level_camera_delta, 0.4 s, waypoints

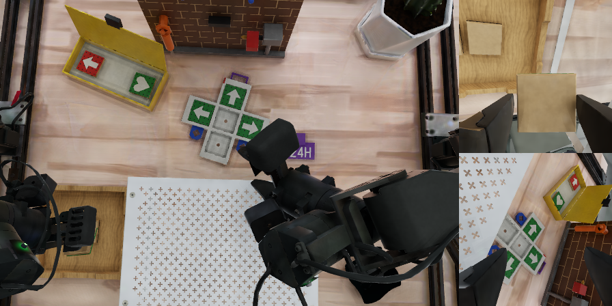R 35 521 52, -58 70 41, -33 -67 67, 60. L -250 587 -58, 31 92 -22, 95 -29 12, 46. Camera 742, 0 99 14, 100 0 0

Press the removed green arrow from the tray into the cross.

R442469444567469493499 L579439540440497460494
